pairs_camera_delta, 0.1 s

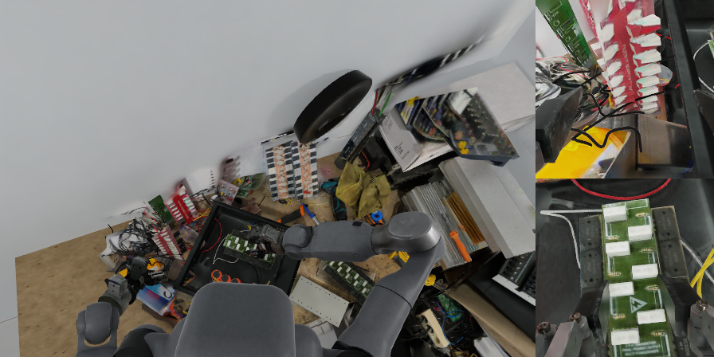R -72 253 1309, -56 21 80, 34 -83 45, 43. L -361 259 1174, 26 -38 89, 93 33 -13, 88. Camera 1351, 2 -48 -88

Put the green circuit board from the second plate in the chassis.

R: position x=-1 y=+8 z=+16 rotation rx=-0.1 ry=+0.1 rz=-0.1 grip=-43
